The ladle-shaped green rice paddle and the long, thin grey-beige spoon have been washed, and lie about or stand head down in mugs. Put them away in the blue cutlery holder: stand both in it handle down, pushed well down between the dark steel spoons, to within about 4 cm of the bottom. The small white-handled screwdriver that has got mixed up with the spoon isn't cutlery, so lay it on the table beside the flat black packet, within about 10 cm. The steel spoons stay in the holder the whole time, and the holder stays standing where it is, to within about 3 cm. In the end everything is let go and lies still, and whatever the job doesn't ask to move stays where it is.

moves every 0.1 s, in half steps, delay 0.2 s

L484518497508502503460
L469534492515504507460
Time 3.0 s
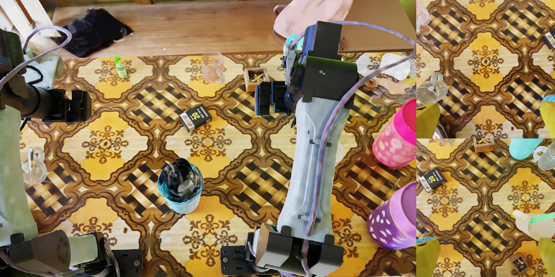C561 R543644350505587548600496497094 L419643349500588547600500501094

L455548487523506510460
L449540493533510512476
L448536501541516515485
L448536507543518517500
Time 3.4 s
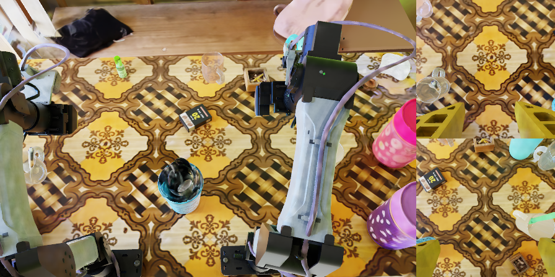C561 R543644350505587548600496497094 L414652345497588548600502503041

L449536511543522517500
L449532515545522519500
L449530515546524521500
L451528515546524521500
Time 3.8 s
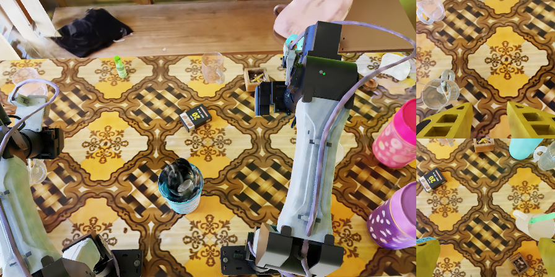C561 R543644350505587548600496497094 L404663341493580559600507503032

L451524513546524523500
L451524513548524525500
L451524511548526525500
L455520511546526527500
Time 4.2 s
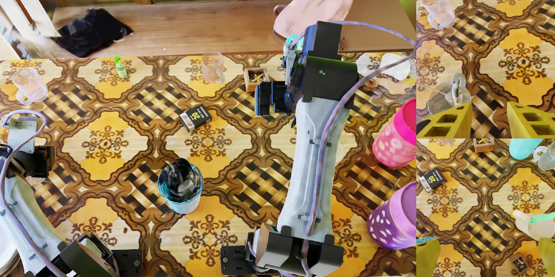C561 R543644350505587548600496497094 L395674339491570571599512501032

L469500516538524524500
L475498518534522522500
L477494516531520520500
L474506508527516516500
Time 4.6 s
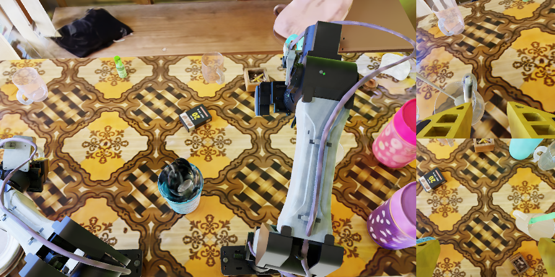C561 R543644350505587548600496497094 L388682337490559580598518499032

L480506505525514512500
L490496507521514513500
L493492509519512511500
L494492506517512509500
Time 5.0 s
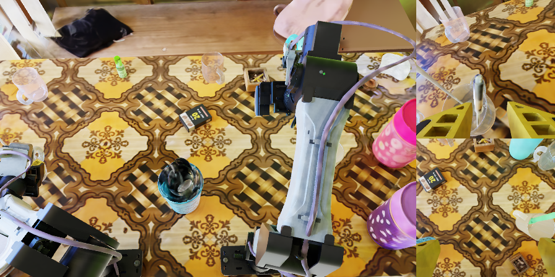C561 R543644350505587548600496497094 L384685338490551586597523497032

L494498504515510507500
L496502500514510505500
L496502502514510505500
L496502500512510505500
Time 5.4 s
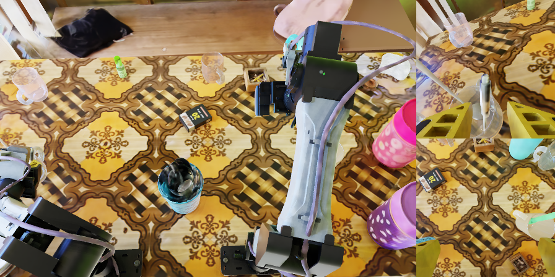C561 R543644350505587548600496497094 L381686338490545589596528497032

L500498502510508505500
L504494504510508503500
L508492503508508503500
L508492503506508502500
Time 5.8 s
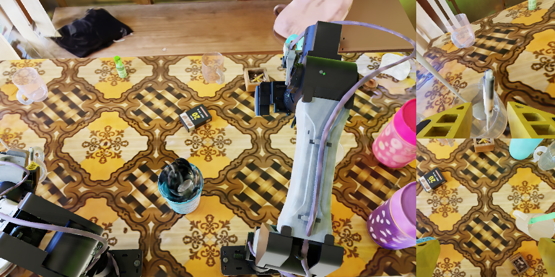C561 R543644350505587548600496497094 L380687337490543590596529497032

L508494501506506500500
L508494501506506498500
L506496502504506498500
L506498502
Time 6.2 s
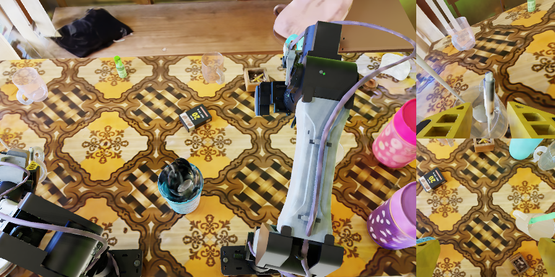C561 R543644350505587548600496497094 L380686338491541591595531496032

hold
hold
hold
hold
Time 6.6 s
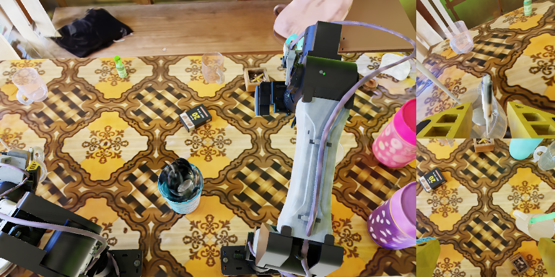C561 R543644350505587548600496497094 L381686338493539592595531494032

hold
hold
hold
L496498500
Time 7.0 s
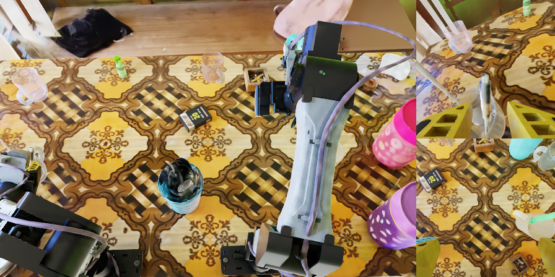C561 R543644350505587548600496497094 L381686338494540592595530494032

L496498500
L491508517502498504500
L488518533
L485526545502496506500
L487532549500494504500
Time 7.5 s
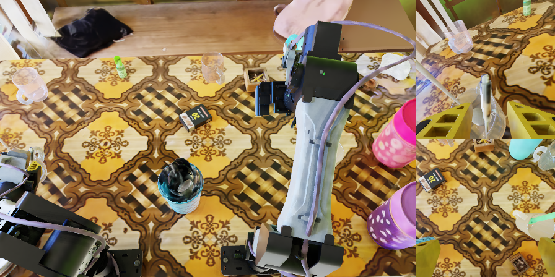C561 R543644350505587548600496497094 L381687338494539592595530494032

L487526543500492504500
L485518539500492504500
L486510525502492504500
L489506513500492504500
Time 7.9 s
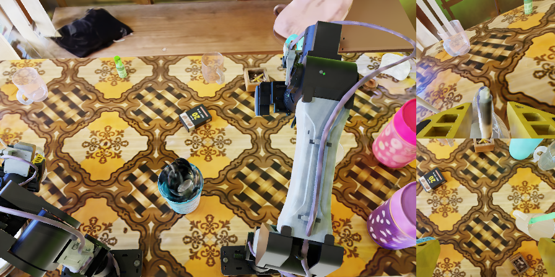C561 R543644350505587548600496497094 L380691345495539592595530492032

L490500505500492504500
L496502502500494502500
L498502502
L500504502
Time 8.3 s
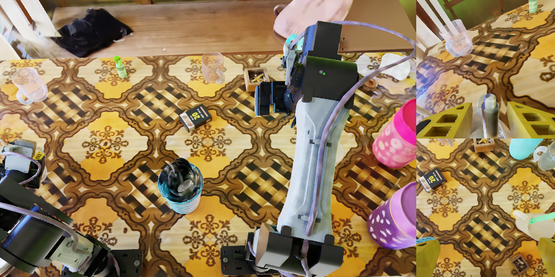C561 R543644350505587548600496497094 L379692348493539592595532494032

L500506500
L502506500
L500504500500498500467
L502502500500500500467
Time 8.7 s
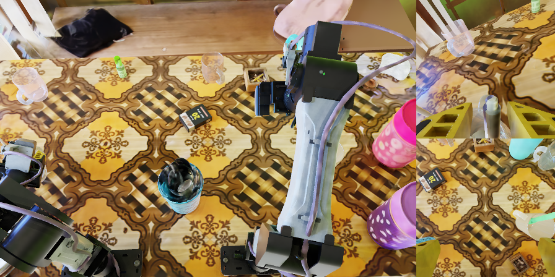C561 R543644350505587548600496497094 L378692348491538592594532495032

L500502500500500500487
L500502500500500500488
L500502500500500500488
L500502500500500500488
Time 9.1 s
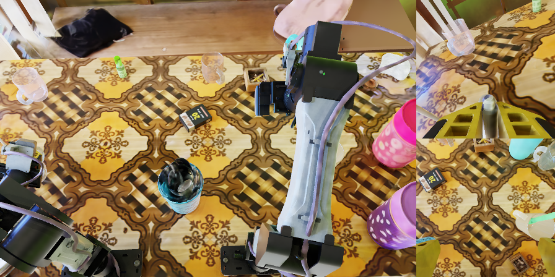C561 R543644350505587548600496497094 L378692348491538592594532496012

L500486500
L502470500
L502442500
L500416500
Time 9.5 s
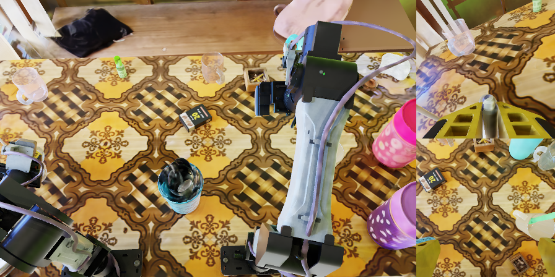C561 R543644350505587548600496497094 L378692348491539592595532496012

L496400502
L500402502
L504414498496500494490
L508418495495500492490
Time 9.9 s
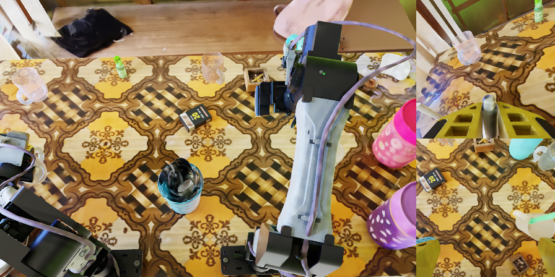C561 R543644350505587548600496497094 L378680348490537592594535497012

L508442495495500492490
L510468495496500494490
L510488495498500494490
L508490497
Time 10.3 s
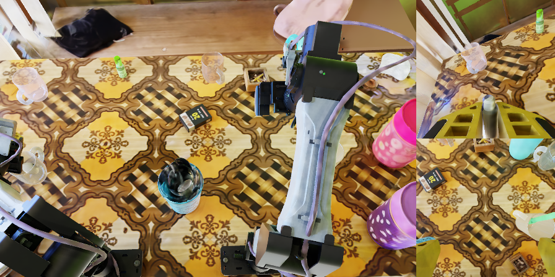C561 R543644350505587548600496497094 L377669349490537592594534496012

L504484498
L504484500
L502484500
L500482500
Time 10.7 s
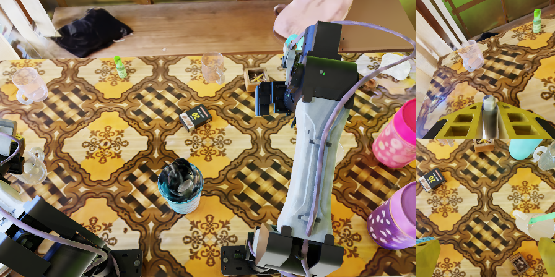C561 R543644350505587548600496497094 L378670348491539591595531496012

L498486502
L498492502
hold
hold
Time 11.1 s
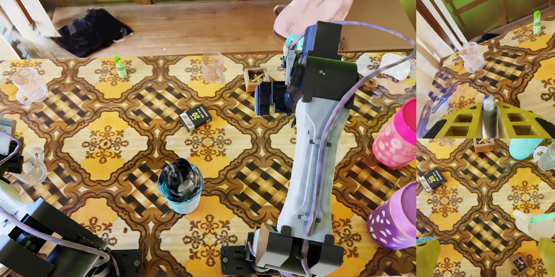C561 R543644350505587548600496497094 L378668348491539592595532496012

hold
L521496511494494494490
L539492519485486489490
L560488528479478483490
L560488528473468480490
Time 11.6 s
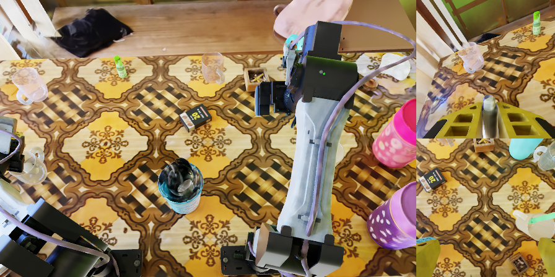C561 R543644350505587548600496497094 L379668349491539592595531496012

L556504524468460474490
L551520521464454472490
L547532515462450472490
L545536513460448475490
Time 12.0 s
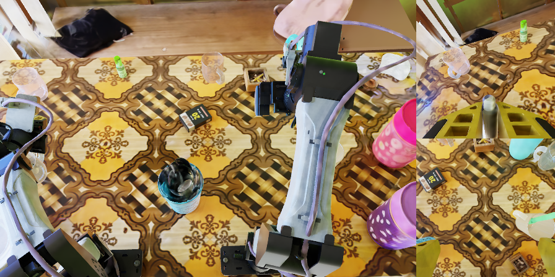C561 R543644350505587548600496497094 L395663357490549586597524498012

L539538515462446474490
L537544518460446477490
L539552515460446479490
L541552515463448480490
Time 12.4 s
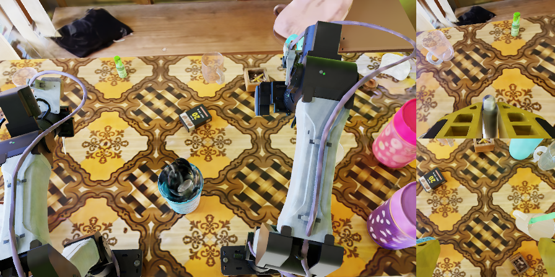C561 R543644350505587548600496497094 L408665363485564575599511510012

L541552515465450480490
L541552513465450482490
L543552515467452482490
L545556513467456484490
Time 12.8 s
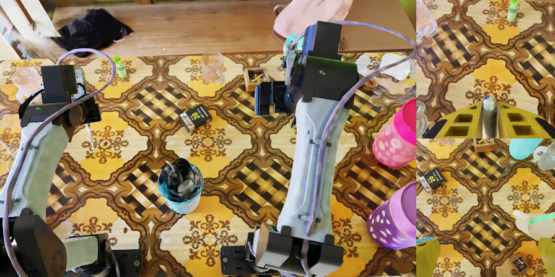C561 R543644350505587548600496497094 L419671369482578560597502525012

L545560513467458484490
L547562511465458484490
L547564511465460486490
L549566509465462486490
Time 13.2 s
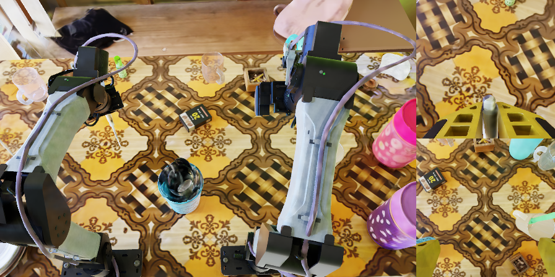C561 R543644350505587548600496497094 L429677375483587546591496541012

L549570507465464486490
L548572505465466486490
L550576505465468486490
L552578502465468486490
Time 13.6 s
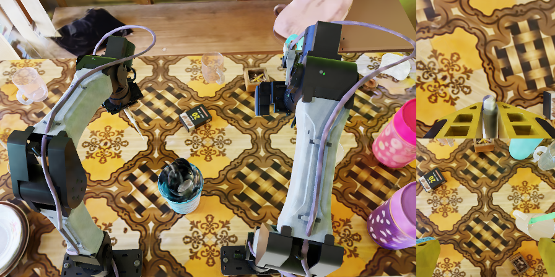C561 R543644350505587548600496497094 L439685380486594532583494555012

L550582501465470486490
L550584499465472486490
L548586499465472486490
L548586499465474486490
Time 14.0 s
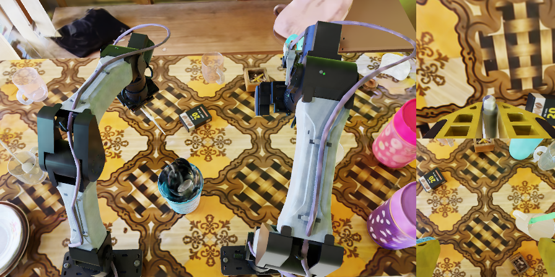C561 R543644350505587548600496497094 L448694385492598519575493566012

L542590493467476490490
L531586486469482492490
L519576479474486496490
L507568478478490499490
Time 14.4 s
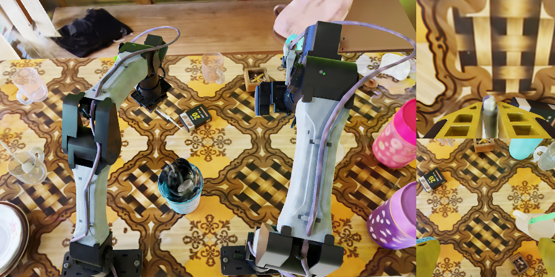C561 R543644350505587548600496497094 L457705390499600510566493575012

L499560478482494503490
L495558480486496503490
L493558480488498505490
L490558477486500505490
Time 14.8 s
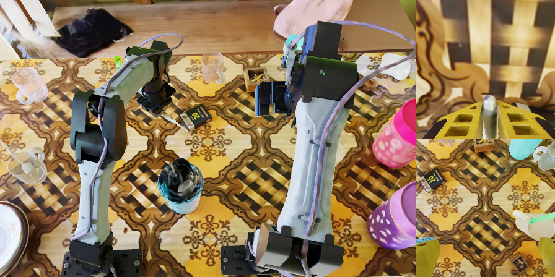C561 R543644350505587548600496497094 L459711389502600505563495578012

L488560473484500507490
L488558473484500507490
L488562471482500507490
L488564471482500507490
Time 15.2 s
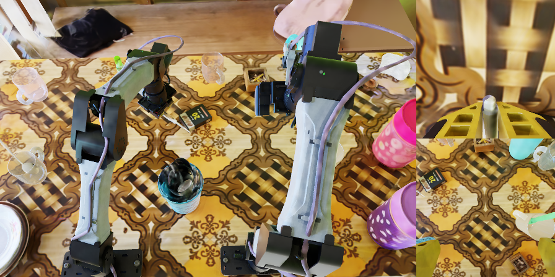C561 R543644350505587548600496497094 L460713391503600506562493578012

L488558471482500507490
L488552469482500507490
L488546469484500507490
L488542467484500507490
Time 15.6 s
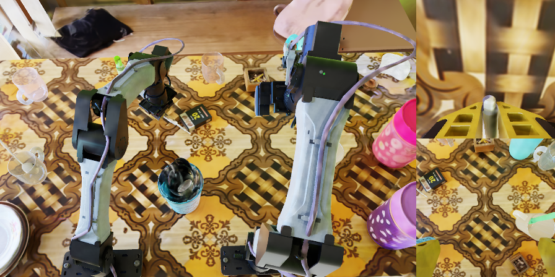C561 R543644350505587548600496497094 L460716391503600506562494578012

L486542467482500507490
L488534473484500507490
L491522481488500505514
L491508487494500504513
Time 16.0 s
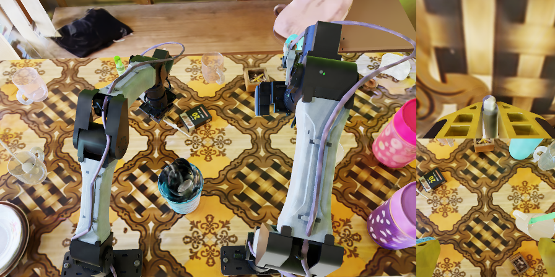C561 R543644350505587548600496497094 L460719389502600503562497578012

L493500492498500502510
L493498492
L493500492
L493500492
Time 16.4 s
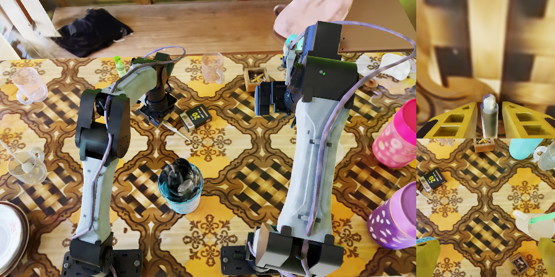C561 R543644350505587548600496497094 L459722388501600500562499578023

L493500492
L496498494
L496498496
L496500496
L496498496
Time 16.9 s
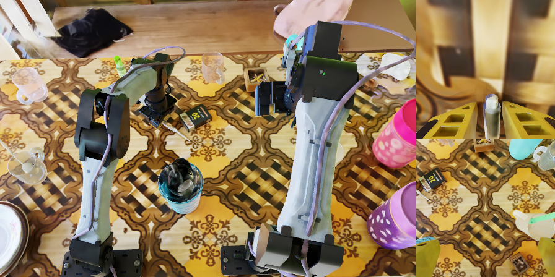C561 R543644350505587548600496497094 L459722387500600500562500578023

L498500496
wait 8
L500476498
L500452498
L490424499502498504500
L485398509510496505500
L467396512519490511500
L451400509523486514500
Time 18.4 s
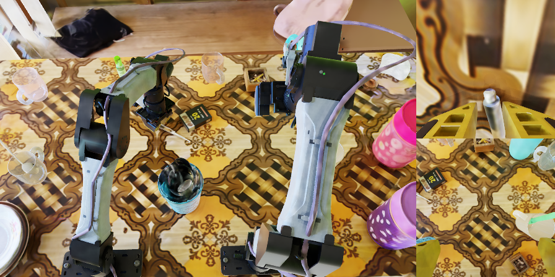C561 R543644350505587548600496497094 L457721383497600492562508578023

L436416504523482520500
L424436497522480523500
L420450497520478525500
L422450499522478527500
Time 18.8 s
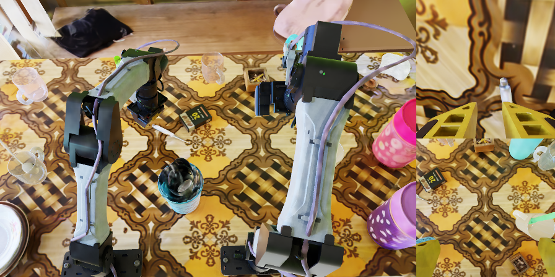C561 R543644350505587548600496497094 L449708379487599494558512581023

L424446503526478526500
L422442503526478526500
L422442503528480526500
L420444503528480528500
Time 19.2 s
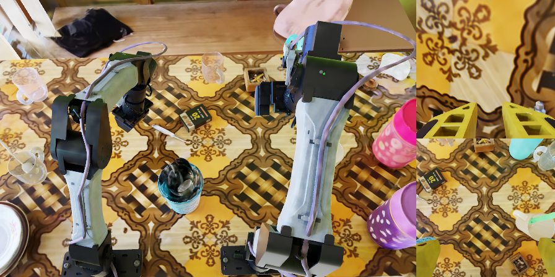C561 R543644350505587548600496497094 L437704372472596493548520585023

L420446501526480528500
L420446505528480528500
L418446506528478528500
L418446502528480530500
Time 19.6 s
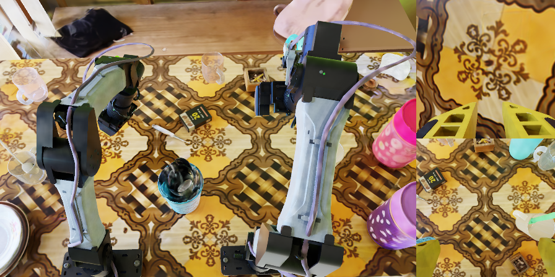C561 R543644350505587548600496497094 L425699367459591493538524589023

L418446502528480530500
L418446502528480530500
L416446504530480532500
L416446504530480532500
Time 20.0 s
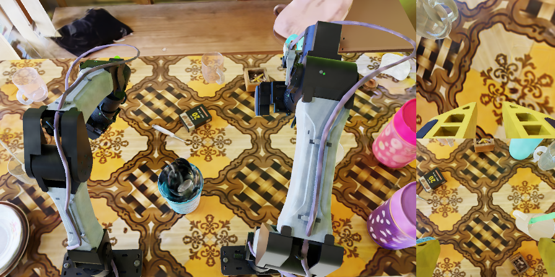C561 R543644350505587548600496497094 L414695362448585491528526592023

L416446502530482534500
L416444502530482534500
L416444502530482534500
L414444502530482534500
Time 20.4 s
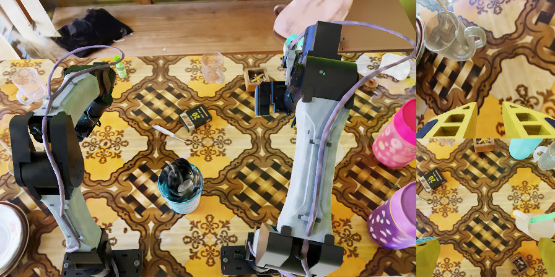C561 R543644350505587548600496497094 L400690356436576488514527595023

L414444500530482534500
L418444502528482534500
L439450510528488528500
L447454514526490526500
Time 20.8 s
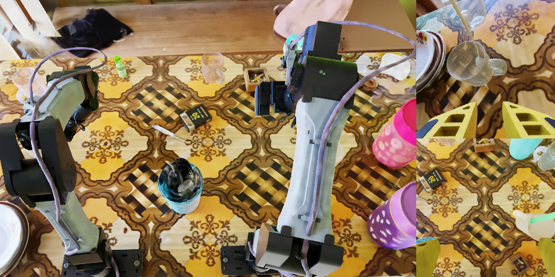C561 R543644350505587548600496497094 L388685351427566484502525597023

L453458511526492524500
L453458511526492522500
L455458511525492520500
L465460516523494516500
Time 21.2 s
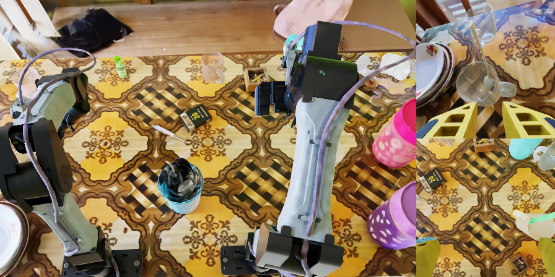C561 R543644350505587548600496497094 L382683349422560482495523597023

L469462518523496516500
L473466518521498515500
L473466518521496515500
L471464516521496515500
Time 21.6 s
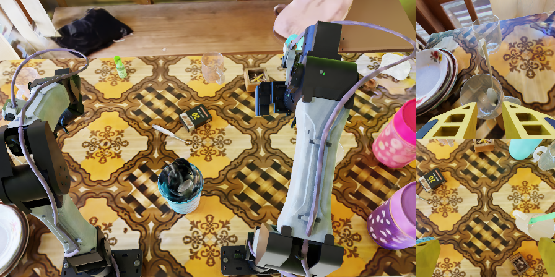C561 R543644350505587548600496497094 L377681347419555481490520597023

L471464516521496515500
L473466518521498513500
L479468519521498511500
L485468521521500511500
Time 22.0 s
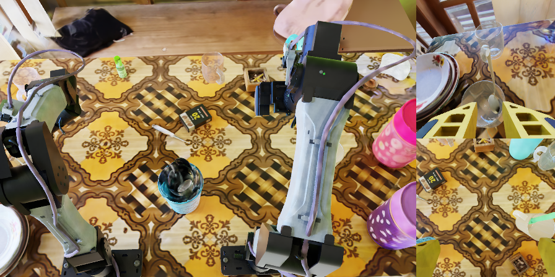C561 R543644350505587548600496497094 L375680346417552479488519597023

L487470521521500509500
L487470521521500509500
L487470521519500509500
L489474519517500507500
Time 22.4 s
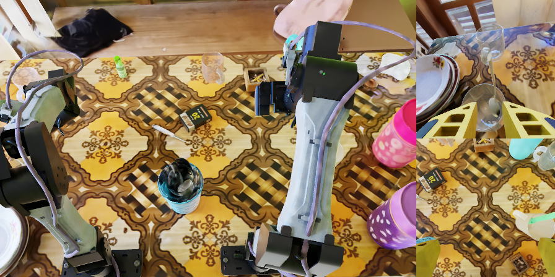C561 R543644350505587548600496497094 L374679346417551480488518598023

L493482515512500505500
L495488512508500503500
L497492508506500502500
L498494506
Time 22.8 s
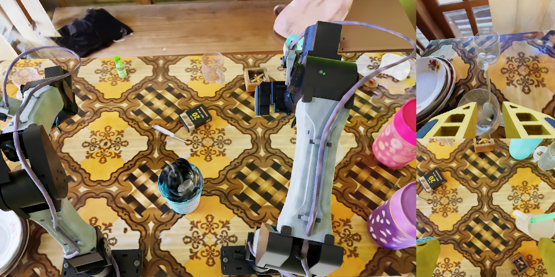C561 R543644350505587548600496497094 L373677347415550483487512598023

hold
hold
hold
hold
